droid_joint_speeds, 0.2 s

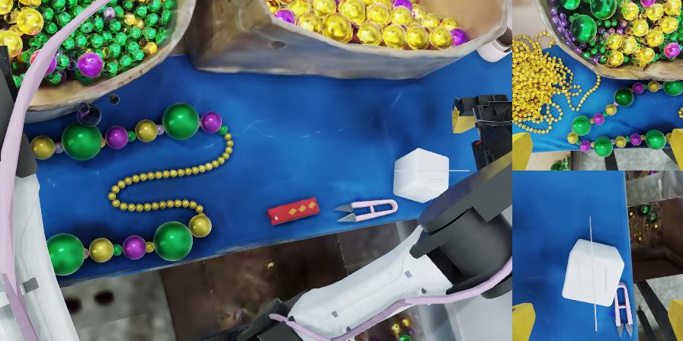R joints -60 111 96 -69 6 38, 179 -498 130, -4 -15 -99, -99 15 2, 91. L joints 13 77 97 -84 6 11, 271 195 306, 45 0 -90, 1 -100 1, 94. Camera 24 202 865, 22 -44 -87, -25 -89 39

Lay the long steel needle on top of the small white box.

[0.00, 0.01, 0.03, -0.02, 0.00, 0.00, 0.00, 0.00, 0.00, 0.00, 0.00, 0.00, 0.00, 0.00]
